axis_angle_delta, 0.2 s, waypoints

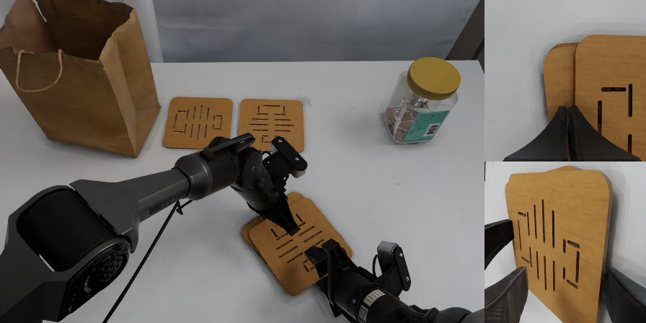R 235 -119 33, 64 42 -64, -54 -35 -77, 55. L 349 -52 23, 14 -33 -93, -83 -56 8, 0. Camera 5 0 721, 54 2 -84, 2 -100 -1

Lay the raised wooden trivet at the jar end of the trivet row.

right position: 0.7 0.3 1.4; rotation: 0.03 -0.90 -0.44 1.1; gripper: 5.6
left position: 0.0 0.0 0.0
